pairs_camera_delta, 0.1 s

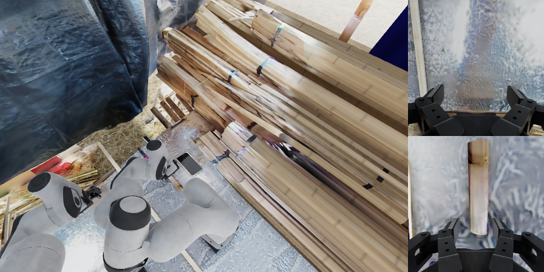R -204 227 1181, 7 57 82, -72 60 -35, 46. L -520 310 915, 0 50 86, -72 60 -35, 85. Camera 1156, 0 -51 -86

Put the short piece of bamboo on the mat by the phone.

R: position x=+0 y=-4 z=-8 rotation rx=+0.1 ry=+0.0 rz=-0.3 grip=+1 | L: rotation rx=+0.0 ry=+0.1 rz=+0.0 grip=+1
